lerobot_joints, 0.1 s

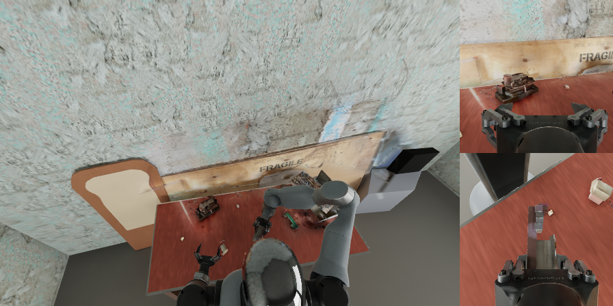R joints -138 -67 71 97 31 15 -48, 358 -74 90, -29 23 -93, 52 85 4, 48. L joints 137 -77 -37 -135 -11 -6 2, 295 219 139, 95 -15 -29, -16 -99 0, 102. Camera -94 80 1293, 69 0 -72, -3 -100 -3
{"right_j1.pos": -137.8, "right_j2.pos": -66.9, "right_j3.pos": 70.9, "right_j4.pos": 96.6, "right_j5.pos": 31.4, "right_j6.pos": 15.0, "right_j7.pos": -48.5, "right_grip.pos": 47, "left_j1.pos": 136.5, "left_j2.pos": -77.4, "left_j3.pos": -36.8, "left_j4.pos": -134.8, "left_j5.pos": -11.1, "left_j6.pos": -5.7, "left_j7.pos": 1.7, "left_grip.pos": 100}

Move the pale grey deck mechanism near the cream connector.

{"right_j1.pos": -138.1, "right_j2.pos": -69.9, "right_j3.pos": 72.0, "right_j4.pos": 99.4, "right_j5.pos": 27.8, "right_j6.pos": 17.4, "right_j7.pos": -48.7, "right_grip.pos": 5, "left_j1.pos": 136.5, "left_j2.pos": -77.4, "left_j3.pos": -36.8, "left_j4.pos": -134.8, "left_j5.pos": -11.1, "left_j6.pos": -5.7, "left_j7.pos": 1.7, "left_grip.pos": 100}
